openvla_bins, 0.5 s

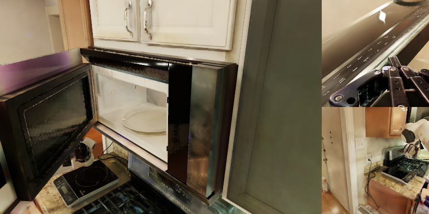R -398 156 989, 12 -49 -86, 32 84 -44, 2. Camera 1008, 0 -94 -35

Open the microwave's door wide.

124 145 136 127 132 129 5
